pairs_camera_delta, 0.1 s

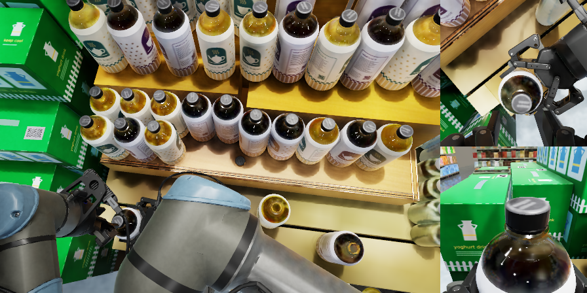R -267 216 820, -91 1 42, 14 -94 31, 87. L -269 174 692, 11 28 95, 70 66 -27, 49. Camera 966, -7 -32 -95

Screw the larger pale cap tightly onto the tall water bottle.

R: position x=+2 y=-8 z=-23 rotation rx=-0.2 ry=+0.3 rz=+0.0 grip=+1 | L: position x=+5 y=-6 z=-7 rotation rx=-0.5 ry=+2.7 rz=+1.3 grip=+1
